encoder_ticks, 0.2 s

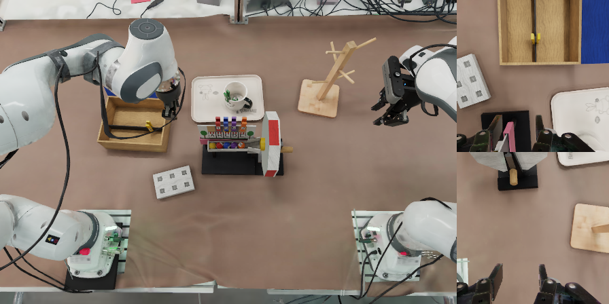R joints -7 -40 15 -151 25 110 -89, 328 -409 304, -5 22 -97, 99 -8 -7, 45. L joints -19 -7 -20 -131 -3 122 -124, 375 213 249, -3 4 -100, 100 -7 -3, 41. Camera -43 27 1046, 32 1 -95, 0 -100 -1
1965,1592,2222,326,2329,3301,1034,45,1835,1966,1817,559,2013,3438,640,41

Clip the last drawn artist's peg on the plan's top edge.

1965,1592,2222,326,2329,3301,1034,45,1849,1923,1847,477,1981,3502,694,42
